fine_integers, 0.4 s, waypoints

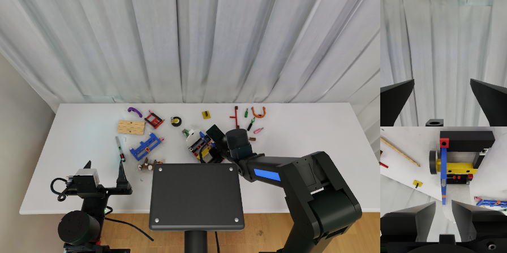R 397 -76 112, 62 37 -69, -66 73 -19, 26. L 246 254 273, 100 3 -7, -3 100 0, 84. Camera 21 13 852, 52 1 -85, 2 -100 0
39722,-7583,11214,-9223,21511,1383,2601,24587,25409,27288,-242,16424,231,8440

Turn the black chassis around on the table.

41481,-6362,7793,-9261,21543,1449,2553,24587,25409,27288,-242,16424,231,8440
